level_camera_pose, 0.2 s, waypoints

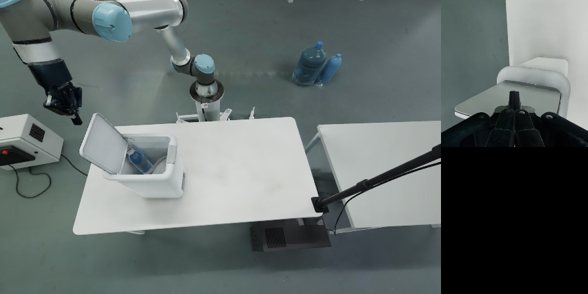R -428 459 339, 1 91 -41, -2 41 91, 0. Camera 959, 0 88 48, 100 -1 0
R393615335501591459498541591000

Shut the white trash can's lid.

R394618335501591458498542591000
